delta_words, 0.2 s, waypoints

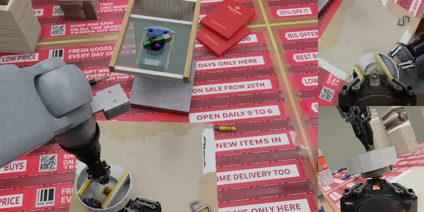R -113 775 224, -86 5 51, 49 34 80, 15. L -116 691 242, 8 100 -5, 49 -8 -87, 21. Camera 840, 0 86 51, 100 0 0

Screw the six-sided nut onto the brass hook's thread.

R left 5 up 6 near 9 tipnear 8 tipleft 5 close 15 L right 0 tipaway 0 close 15
